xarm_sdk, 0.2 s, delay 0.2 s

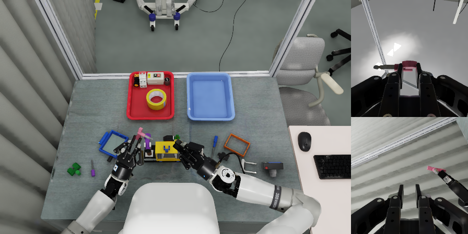R 391 -31 372, 61 78 13, -23 33 -92, 23. L 445 132 301, 78 -41 47, 46 89 2, 22. Camera -14 -23 1292, 49 0 -87, 1 -100 0
right.set_servo_cartesian([391.4, -31.0, 372.4, -82.0, 22.2, -35.2])
right.set_gripper_position(225)
left.set_servo_cartesian([444.7, 132.0, 300.7, 1.9, 62.3, -25.8])
left.set_gripper_position(211)

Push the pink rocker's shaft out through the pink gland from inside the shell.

right.set_servo_cartesian([392.0, -31.2, 372.4, -81.9, 22.2, -35.2])
left.set_servo_cartesian([432.9, 58.4, 355.7, 10.2, 53.1, -28.8])
left.set_gripper_position(0)
